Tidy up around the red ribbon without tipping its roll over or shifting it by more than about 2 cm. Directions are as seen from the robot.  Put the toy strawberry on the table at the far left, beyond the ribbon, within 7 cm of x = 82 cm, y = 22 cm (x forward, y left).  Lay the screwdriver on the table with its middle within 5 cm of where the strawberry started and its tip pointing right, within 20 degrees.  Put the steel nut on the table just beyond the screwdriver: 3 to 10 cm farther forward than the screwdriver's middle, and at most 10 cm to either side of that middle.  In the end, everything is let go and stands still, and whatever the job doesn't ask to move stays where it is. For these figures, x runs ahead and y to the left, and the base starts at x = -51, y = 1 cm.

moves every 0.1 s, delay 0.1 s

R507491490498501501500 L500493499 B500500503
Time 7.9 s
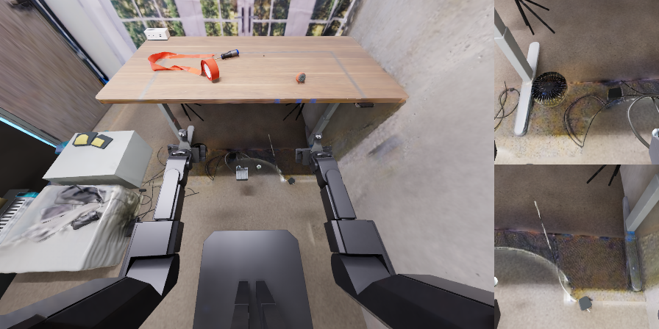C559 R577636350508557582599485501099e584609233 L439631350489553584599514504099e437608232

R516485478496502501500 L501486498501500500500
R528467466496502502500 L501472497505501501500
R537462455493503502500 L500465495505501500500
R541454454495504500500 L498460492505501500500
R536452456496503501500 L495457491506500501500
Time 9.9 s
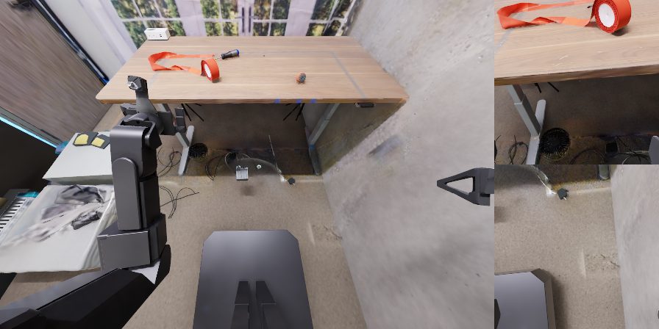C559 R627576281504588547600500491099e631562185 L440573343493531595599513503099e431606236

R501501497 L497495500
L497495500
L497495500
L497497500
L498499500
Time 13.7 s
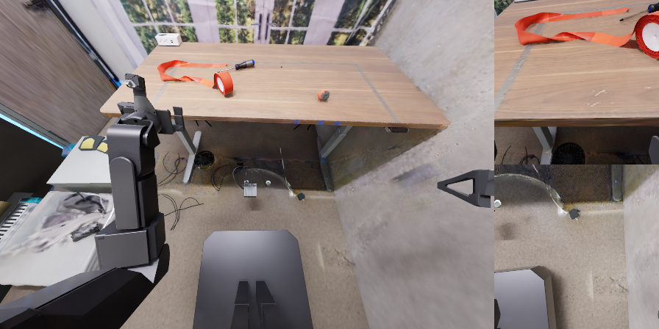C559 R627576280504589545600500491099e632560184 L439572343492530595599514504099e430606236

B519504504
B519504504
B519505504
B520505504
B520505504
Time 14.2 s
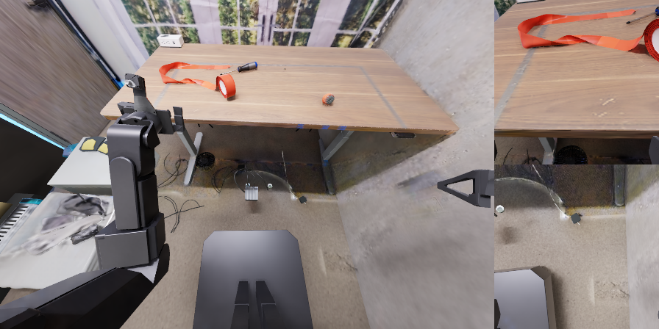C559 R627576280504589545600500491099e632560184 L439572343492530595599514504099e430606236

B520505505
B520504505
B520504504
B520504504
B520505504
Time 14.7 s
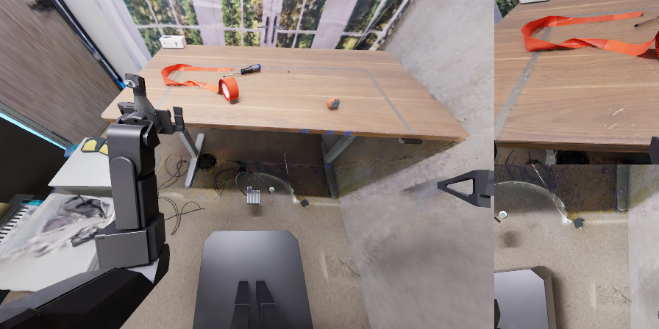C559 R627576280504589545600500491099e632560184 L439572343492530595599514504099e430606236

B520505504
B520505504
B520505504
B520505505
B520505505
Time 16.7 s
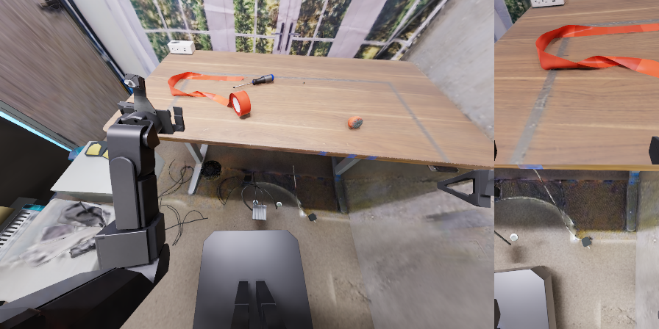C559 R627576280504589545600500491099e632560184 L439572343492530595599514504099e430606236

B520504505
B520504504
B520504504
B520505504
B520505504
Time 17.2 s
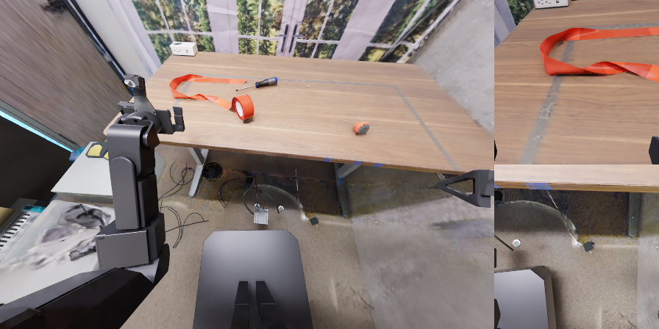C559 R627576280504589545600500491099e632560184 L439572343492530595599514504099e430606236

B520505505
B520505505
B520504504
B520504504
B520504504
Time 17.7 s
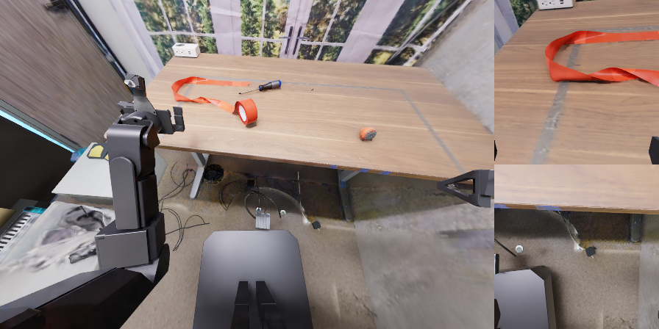C559 R627576280504589545600500491099e632560184 L439572343492530595599514504099e430606236

B520505504
B520505504
B520505504
B520505504
B520504505
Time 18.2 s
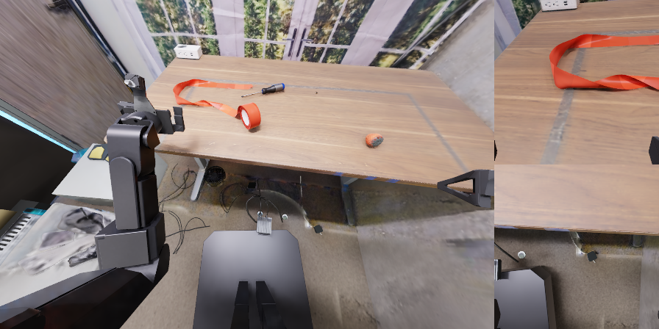C559 R627576280504589545600500491099e632560184 L439572343492530595599514504099e430606236

B520504505
B520504504
B520505504
B520505504
B520505504
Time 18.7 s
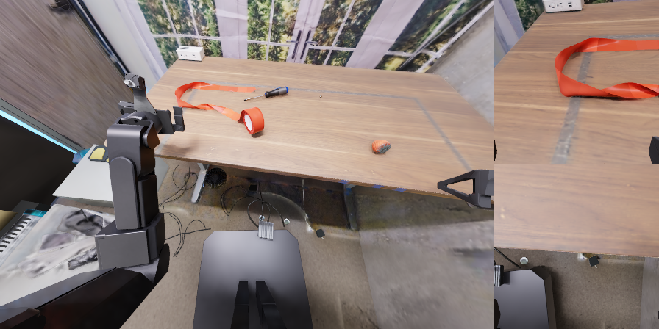C559 R627576280504589545600500491099e632560184 L439572343492530595599514504099e430606236

B520505504
B520504504
B520504505
B520504505
B520505504
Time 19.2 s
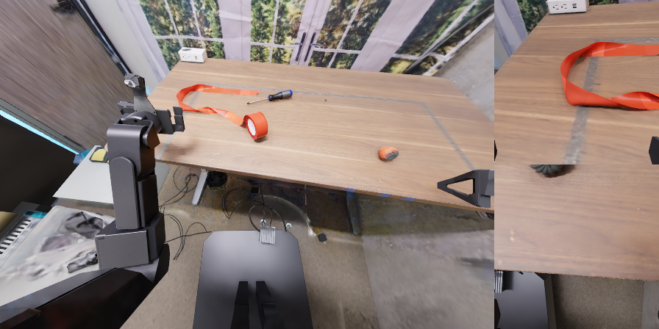C559 R627576280504589545600500491099e632560184 L439572343492530595599514504099e430606236

B520505504
B520505504
B520505505
B520504505
B520504504
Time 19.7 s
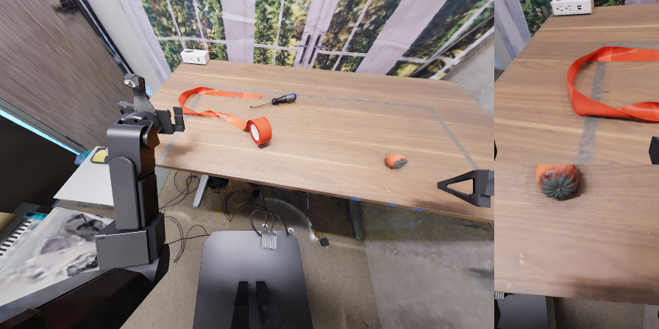C559 R627576280504589545600500491099e632560184 L439572343492530595599514504099e430606236

B520504504
B520504504
B520505504
B520505505
B521505504
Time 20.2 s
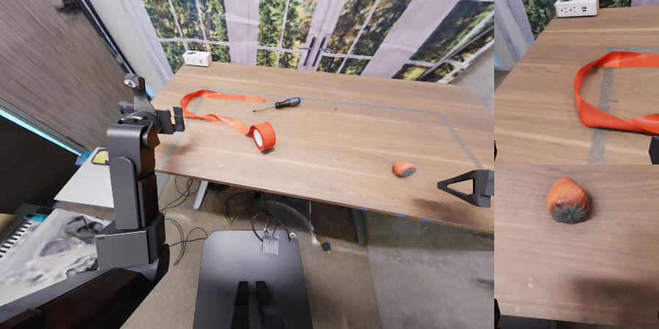C559 R627576280504589545600500491099e632560184 L439572343492530595599514504099e430606236

B521505504
B521504504
B520504504
B520504505
B520504505
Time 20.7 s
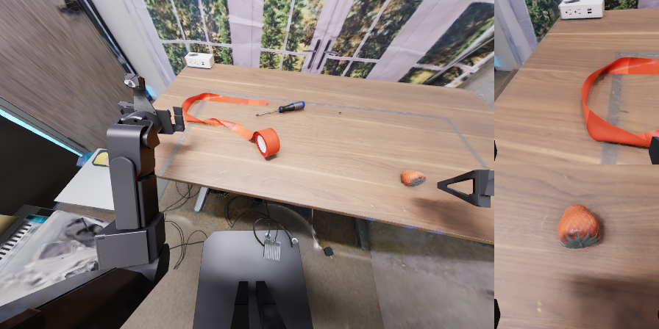C559 R627576280504589545600500491099e632560184 L439572343492530595599514504099e430606236

B520505504
B520505504
B520505504
B515504503
B510503502
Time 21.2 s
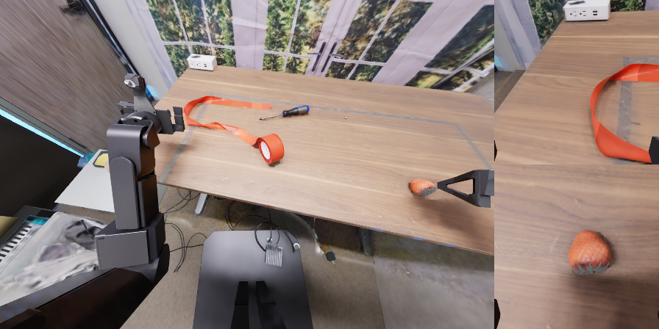C559 R627576280504589545600500491099e632560183 L439572343492530595599514504099e431606236

B506502501
hold
hold
hold
hold
R504513503501501500482
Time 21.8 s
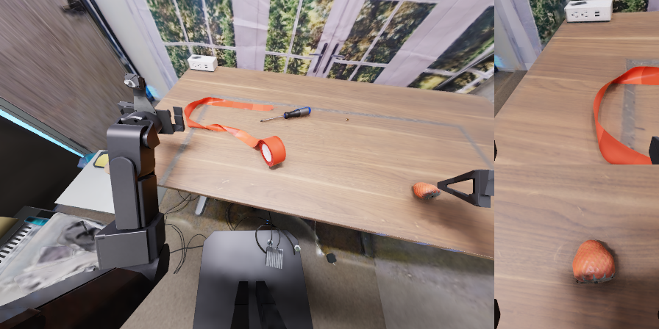C559 R627576280504589545600500491099e632560184 L439572343492530595599514504099e430606236

R509526505503501500482
R513545507501502501492e499494493
R516556510500503502500e503493498
R511550506495501501500
R507535508497502502500
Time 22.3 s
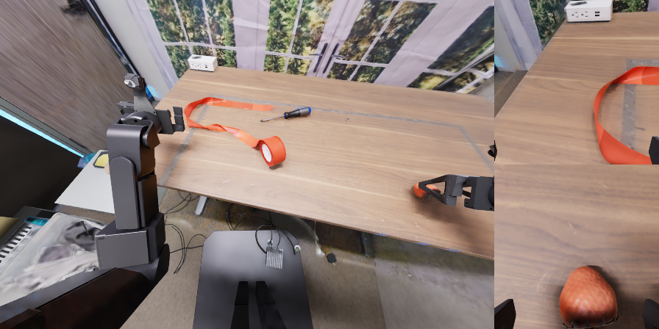C559 R630591285505586551600500491079e631560183 L439572343492530595599514504099e430606236

R504521510
R504517508
R504510504499500500460e504499506
R503505502499500500460e504497504
R503502501499500499463
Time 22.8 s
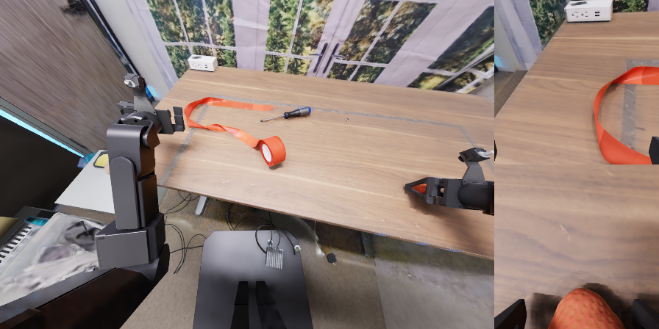C559 R631599289504586551600500491055e632561186 L439572343492530595599514504099e430606236

R502504499499501500484
R501504499499501500490
R501504499499500501490
R501504499499500501490
R502494499
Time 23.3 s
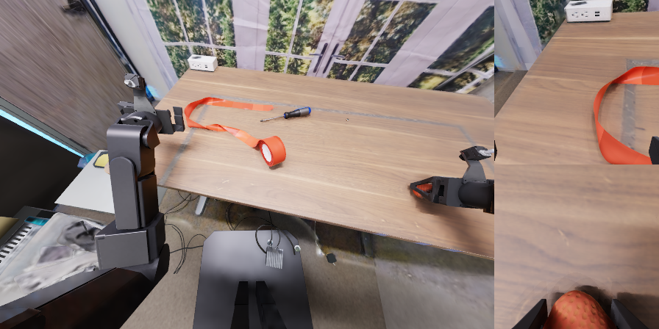C559 R631598289505586551600500491039e633561186 L439572343492530595599514504099e430606236

R502483499
R501471501
R500463503
R497469503502498498490e511480502
R496477502502498498490e511479501
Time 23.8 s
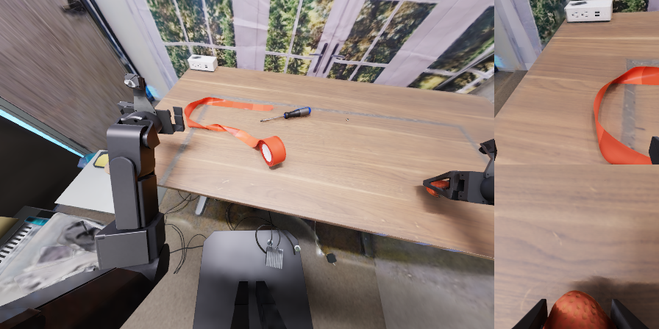C559 R633590289505587549599501488039e635558187 L439572343492530595599514504099e430606236

R496488499
R496493501
R496496500
R496497500
R496497500
R496496500
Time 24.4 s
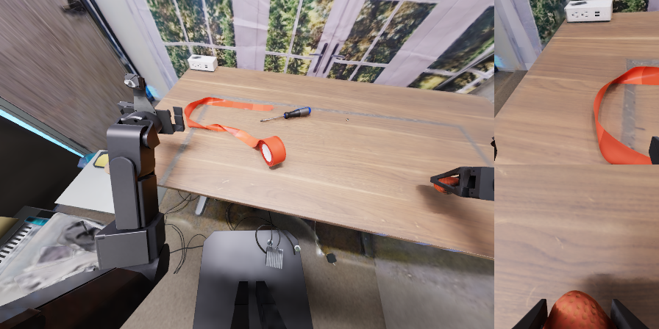C559 R633587289506587549599500489039e637553187 L439572343492530595599514504099e430606236

R497497500
R499498500
hold
hold
R492495510
R485490520500498500490
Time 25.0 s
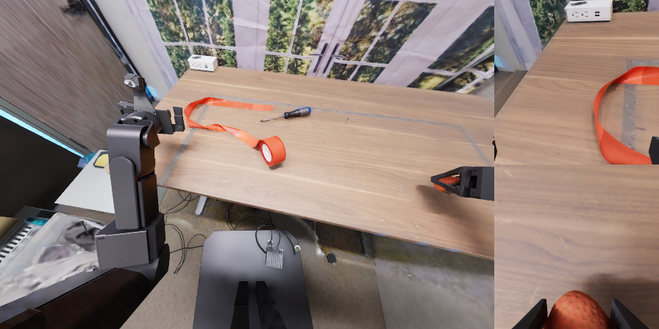C559 R632586289506587549599500489039e638552190 L439572343492530595599514504099e430606236

R469485539501494499490
R461482550502494500490e533467568
R454487556501492499490e533454583
R458494551499492497490
R473498532500495499490
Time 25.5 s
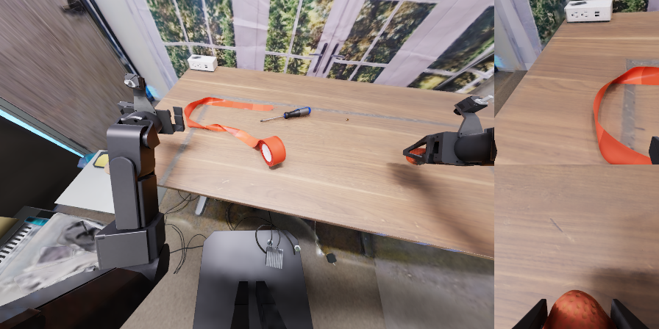C559 R616580309502587550600501494039e649542216 L439572343492530595599514504099e430606236

R473501535500497499490
R464504547499496500490
R453500563502495502490e478548576
R453502564501496503490
R460503559500497501490
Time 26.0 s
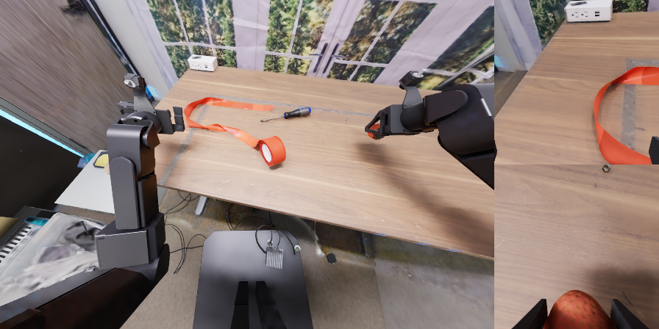C559 R597579330499587550600500503039e644549247 L439572343492530595599514504099e430606236

R461501561501498501490
R459502560500497501490e468500564
R459501560499497500490e467491562
R463499559499497498490
R461501561500498499490
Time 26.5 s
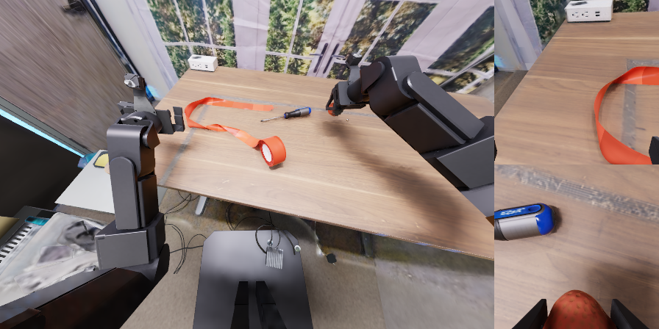C559 R575580357494587550599500511039e628554277 L439572343492530595599514504099e430606236

R459503559499498500490
R461501559499498500490e454483548
R463499560500498499490e452477546
R465499560499498498490
R463506558499499499490
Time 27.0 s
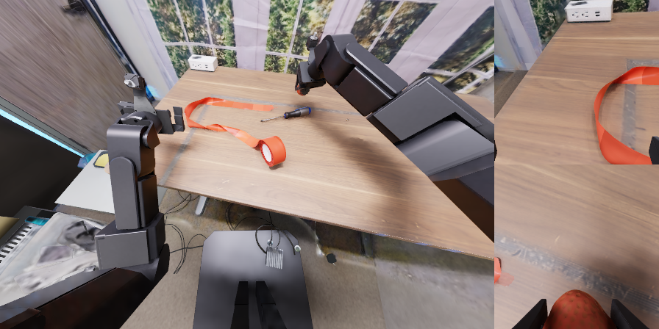C559 R553579385490586550598500520039e605550299 L439572343492530595599514504099e430606236

R464513556498499499490
R479532539497501498490
R494546524498504498490
R506545510497504498490
R508539502496503498490
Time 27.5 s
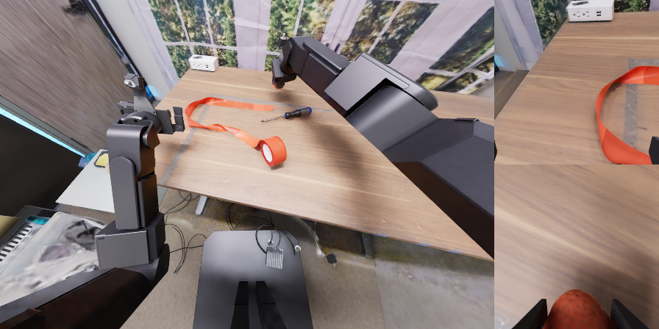C559 R537589405487585551597501523039e581545311 L439572343492530595599514504099e430606237

R504527501
R500519500
R497512499499500499532
R499508498499500499532
R499504499499500499522
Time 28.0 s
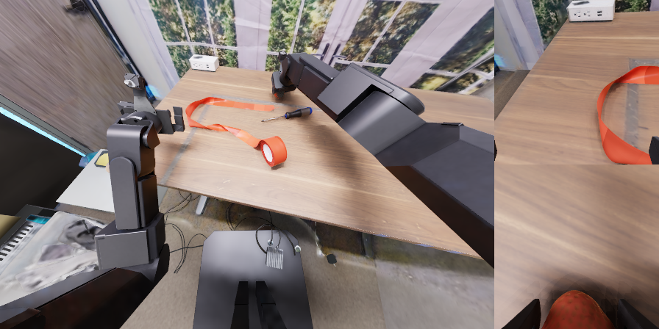C559 R539598405489586550598501521057e578547311 L439572343492530595599514504099e430606236

R499503500
R499503500
R499503500
R498502500
hold
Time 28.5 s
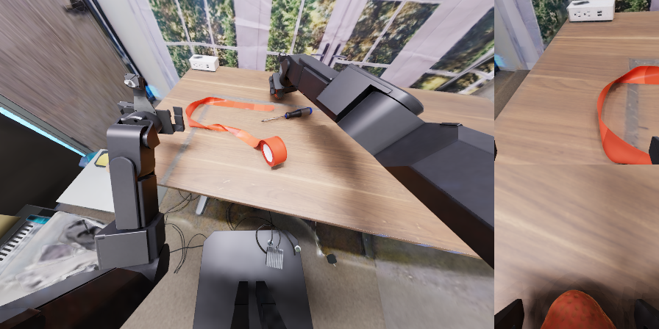C559 R539599405489586549598500521069e578547311 L439572343492530595599514504099e430606236

hold
hold
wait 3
R500490498501494497500
R501481495501488494500
R504466492502479490500
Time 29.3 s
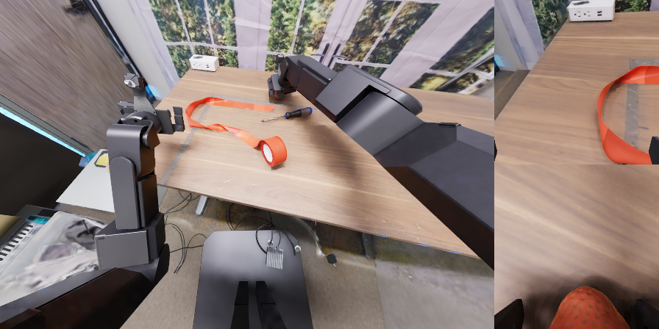C559 R538600403488588547596498527069e579546311 L439572343492530595599514504099e430606236

R509451492503473486500
R512448488505471485493
R510455482505470486493
R515476470503470486500
R520488464503470485500
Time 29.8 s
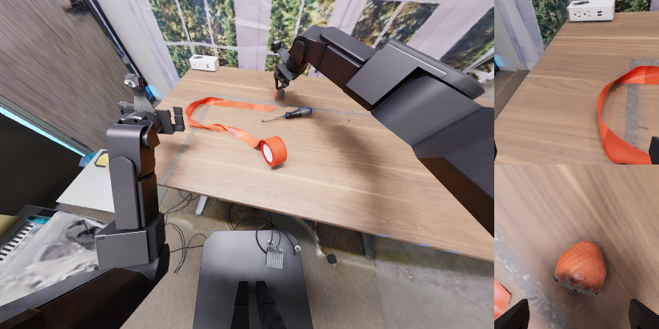C559 R541583394486590542568478570062e592537309 L439572343492530595599514504099e430606236

R523492460503470485500
R522492458503470485500
R520492458503470485500e534492480
R518493459503470486500e530493481
R514495464502475490500
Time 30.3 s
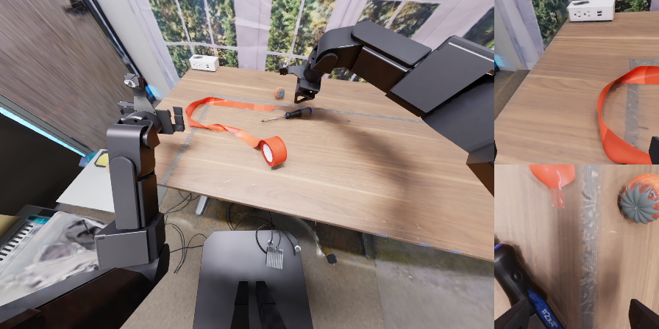C559 R552583374490592537512465593062e610532302 L439572343492530595599514504099e430606236

R514496469502479491500
R511496478502484492500
R507494484502489494500
R503493492502494497500
R502494497
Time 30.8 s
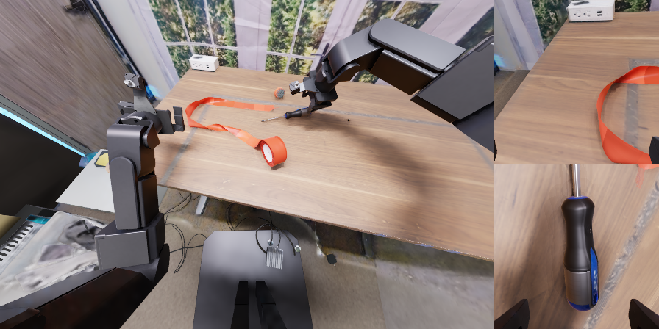C559 R558583362492593535481464591062e617530297 L439572343492530595599514504099e430606236

R503495500
R503495500
R503495500
R503495500
R502496500
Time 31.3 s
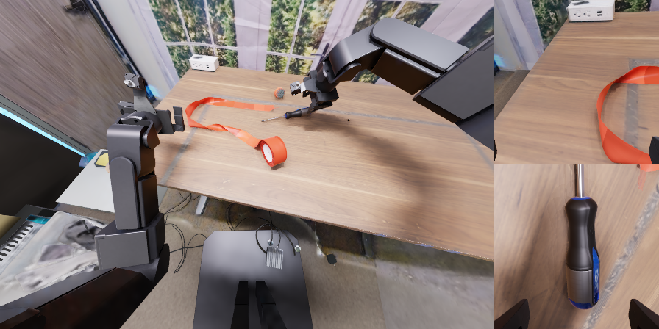C559 R558582361491593535479464591062e618530296 L439572343492530595599514504099e430606236

hold
hold
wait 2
R501510506495499499500
R502520513489499497500
R502533522487501496500
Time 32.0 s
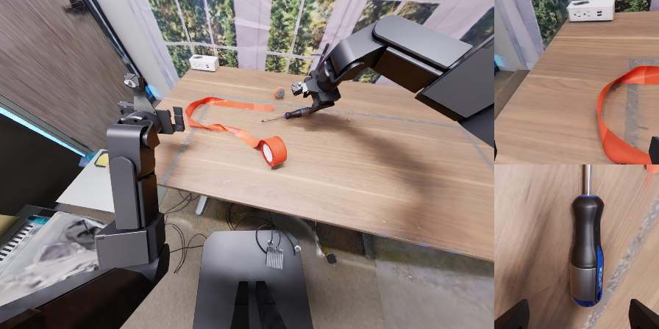C559 R558582360491594533476466591062e618529296 L439572343492530595599514504099e430606236

R499540523487501498500
R501536515491503499500
R502529508496504499500
R502524501
R500524499498502501500
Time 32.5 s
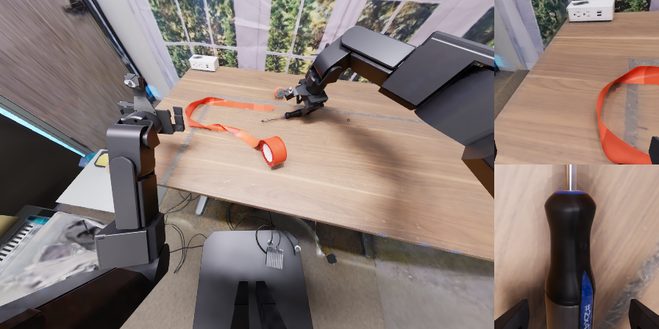C559 R559595369496598520474479594062e605530305 L439572343492530595599514504099e430606236

R496517499498501501460
R496511497498501501460e495501503
R496508498498501500472
R499508497498500499487
R498506498499500500487
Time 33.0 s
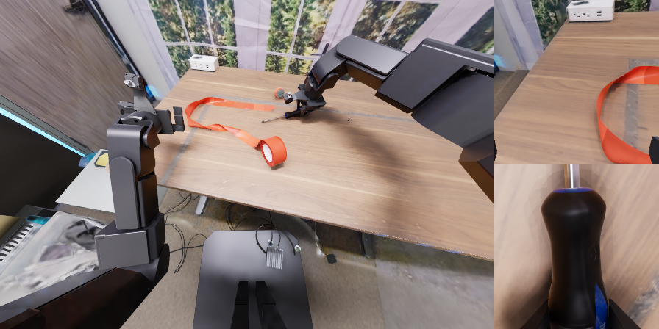C559 R559599370496598520475480595033e604531305 L439572343492530595599514504099e430606236

R498507498498500500487
R497494498502500501490
R498483499505500502490
R497470498508498503490
R501461500510499503490
R499464501509499503490
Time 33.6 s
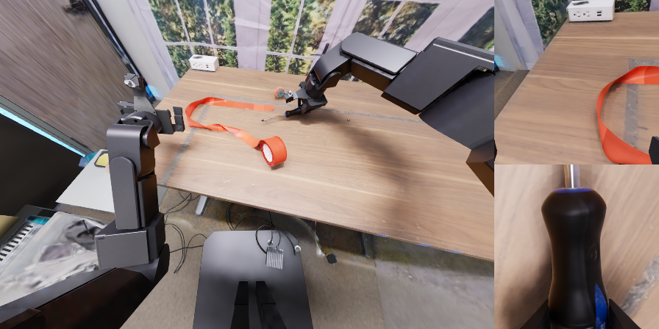C559 R559595369495597525476475594033e607531304 L439572343492530595599514504099e430606236

R496468503508499503490
R495480502504499503490
R498488501502499502490
R500490503
R501490503
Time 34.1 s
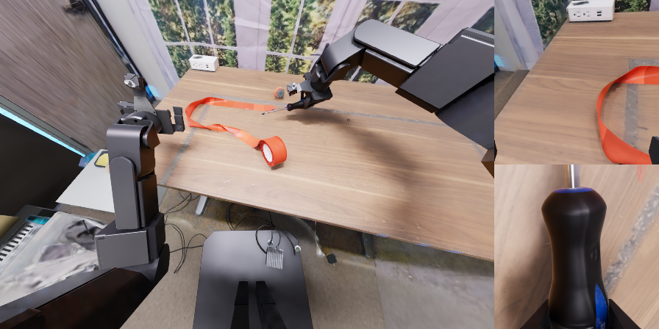C559 R558588369493595531476469592033e611528301 L439572343492530595599514504099e430606236

R501490503
R501490503
R500492502
R500496500
hold
hold
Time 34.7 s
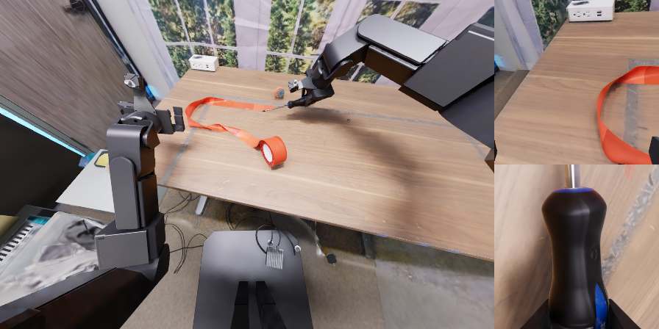C559 R559586369493594532476467591033e612527301 L439572343492530595599514504099e430606236

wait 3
R510494496
R521488492
R531486484501489497490
R532489476500478495490
R527495468499472494490
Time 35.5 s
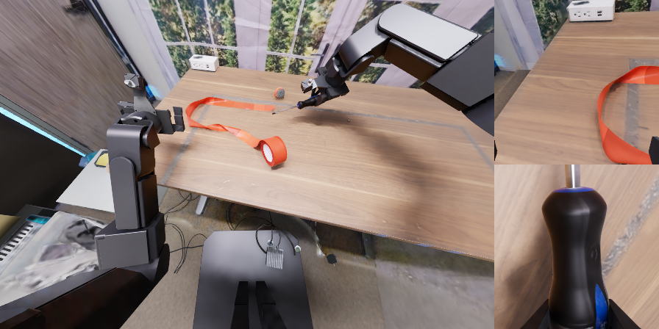C559 R567582364490595530464469588033e618524296 L439572343492530595599514504099e430606236

R521498464500468494490
R516502458498466494490e524459474
R521504454498464490490e521448473
R527503455499465489490
R526509452496467490490
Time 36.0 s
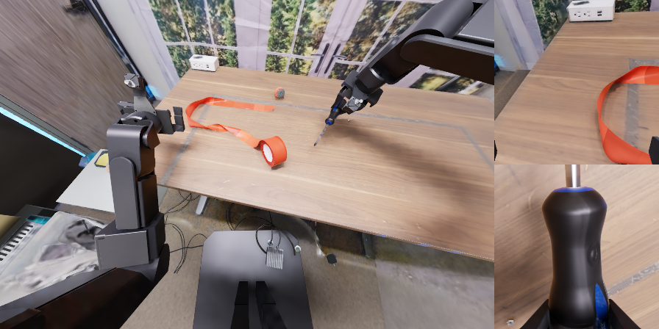C559 R580579348485596523418474552033e630511283 L439572343492530595599514504099e430606236

R527511452496467490490
R525508455497467491490
R527506456498469491490
R527507457499469491490
R526506458499469491490e522513454
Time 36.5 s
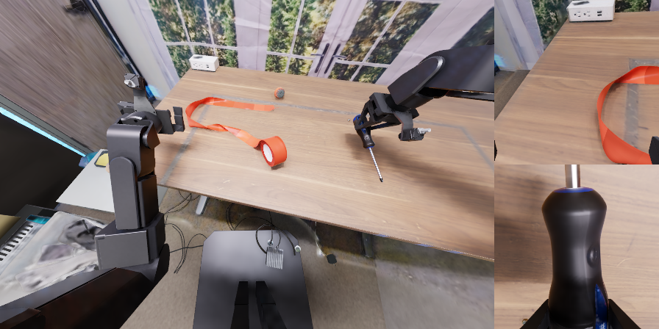C559 R594581328490598514401491493033e641502265 L439572343492530595599514504099e430606236

R527506458499470491490e521518451
R524508459500470493490
R525508458499470492490
R526508458499470491490
R527504462501470492490
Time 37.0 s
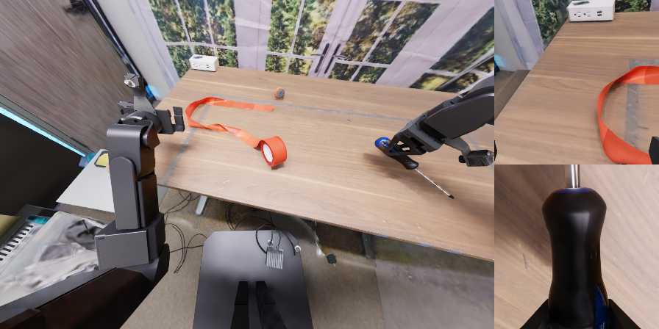C559 R607582308499599512423507436033e649508242 L439572343492530595599514504099e430606236

R525505464500471492490
R525507467501471491490
R517522478498476496490
R510536487494481500490
R508538493493488499490
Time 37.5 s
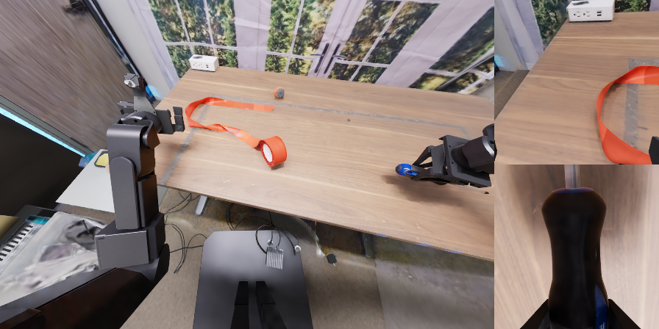C559 R616587293502599515469515406033e652512225 L439572343492530595599514504099e430606236

R507532495493496499490
R505524497496499499490
R505521498497500498490
R505514496497500498527
R505509496497500498527
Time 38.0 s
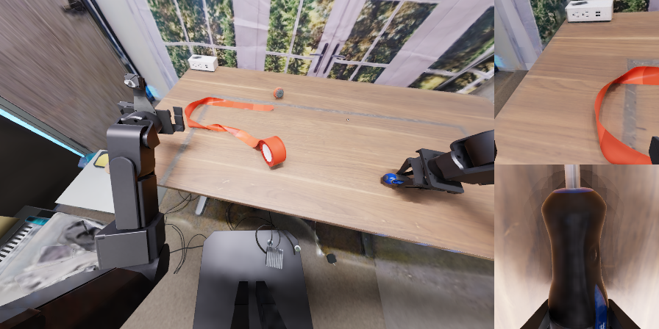C559 R617598292500599511476511403035e651511231 L439572343492530595599514504099e430606236

R505507498498500499520
R504507498
R505506498498500498500
R505506497498500498500
R503505498
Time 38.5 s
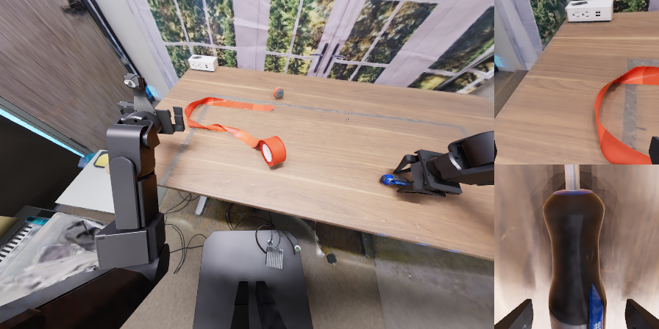C559 R617598292500599510476510403057e651511232 L439572343492530595599514504099e430606236

R502503498
R501502499
hold
hold
hold
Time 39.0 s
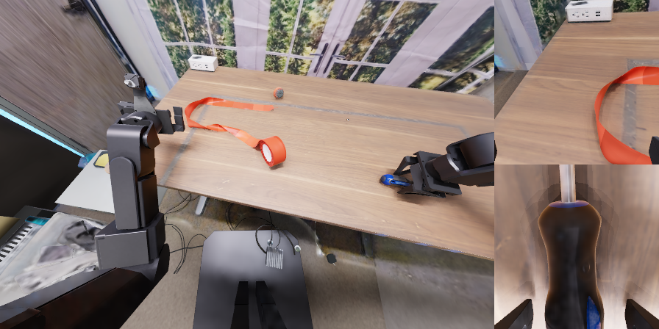C559 R618599291501600509476509403057e651511232 L439572343492530595599514504099e430606236

hold
R500488500500505501500
R500475500500511501500
R497460513504520504473
R495449526506527505473
R491467546506525504486
R488487562507524504500
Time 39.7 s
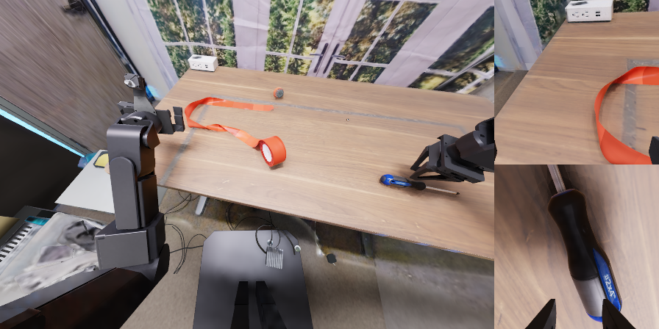C559 R618586296501600508444507417028e651511231 L439572343492530595599514504099e430606236

R488498568503523503500
R491502565501524503500e489500559
R494505562500525503500e486507555
R492503566503526505500
R493498569504525504500
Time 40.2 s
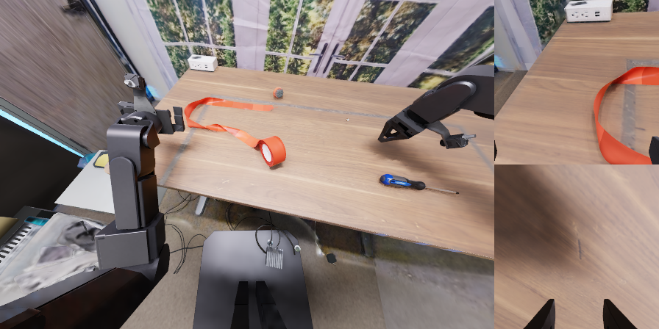C559 R612586328499599512413505452030e645509257 L439572343492530595599514504099e430606236

R492499567503524504500
R496502555502522503500
R497500548502519502500
R499499535502514502500
R499499528502511502500
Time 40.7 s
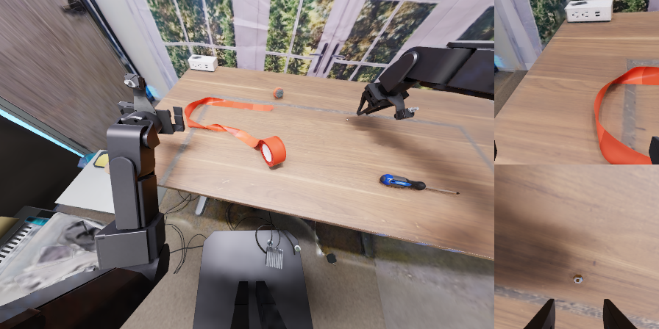C559 R608587356500599516401502487030e634510280 L439572343492530595599514504099e430606236

R500498514501506502500
R501498506
R500497501
R500498501
R500498501
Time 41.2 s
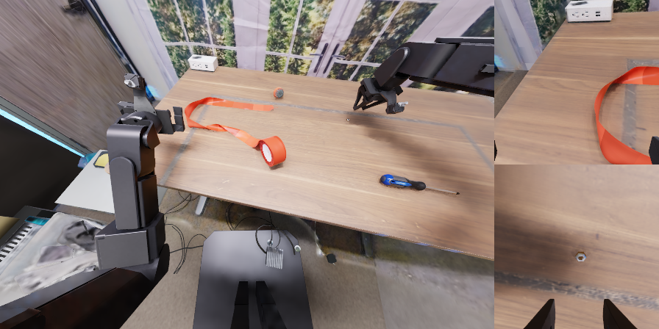C559 R608587362501599517400502494030e630511284 L439572343492530595599514504099e430606236

R500498501
hold
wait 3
R500505500500494500500
R500510499500487500500
R504519498499479499500
